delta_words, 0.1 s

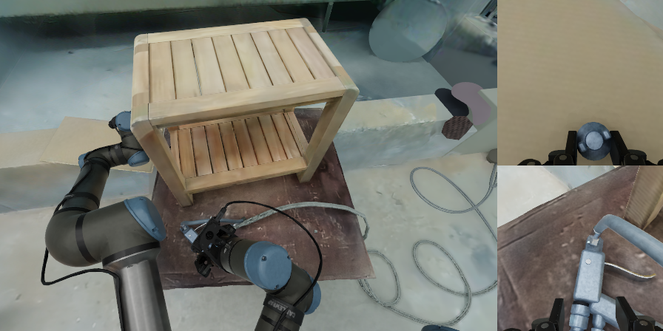R -112 671 134, -53 79 29, 51 2 86, 49. L -533 875 643, -37 87 33, 67 0 74, 32. Camera 753, 2 86 52, 100 -2 0

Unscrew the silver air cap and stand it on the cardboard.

R right 0 tipaway 0 close 1 L down 4 near 1 tipaway 0 close 31
